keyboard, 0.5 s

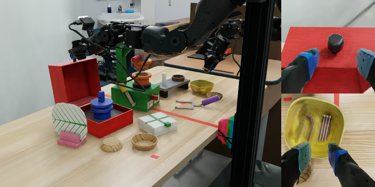R 280 374 1300, -32 91 25, 62 1 79, 18. L -211 245 1051, -67 44 60, 67 0 74, 44. Camera 470, 0 34 94, 100 1 0

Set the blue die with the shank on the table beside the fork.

R> x1 L> d44 f6 s36 k9 q4 l12 x4
